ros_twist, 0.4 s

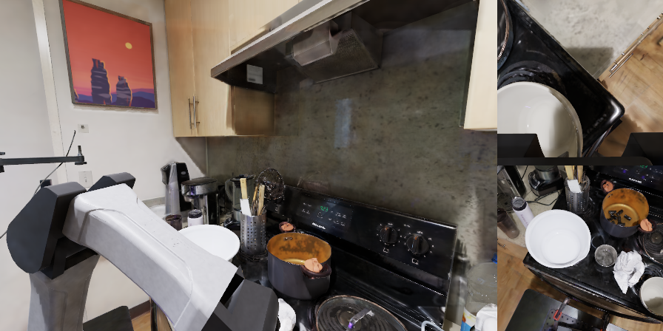R 208 -342 105, 39 -19 -90, -79 -58 -22, 29. Camera 29 -444 530, 72 68 -14, 68 -73 -1

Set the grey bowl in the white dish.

twist: {linear: {x: 0.008, y: -0.009, z: -0.027}, angular: {x: -0.02, y: 0.00, z: -0.01}}
gripper: {position: 0.028}
